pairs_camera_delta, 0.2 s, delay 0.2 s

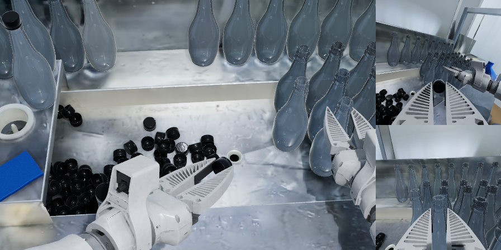R 290 -20 1006, -9 -64 76, 100 -7 6, 33. L 48 73 833, 66 -35 66, 75 30 -59, 27. Camera 981, 0 -59 -81

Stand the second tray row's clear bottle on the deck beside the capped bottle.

R: position x=-73 y=+15 z=-28 rotation rx=+2.5 ry=+0.7 rz=-9.8 grip=-33 | L: position x=+0 y=+0 z=+0 rotation rx=+0.1 ry=+0.0 rz=+0.0 grip=-27
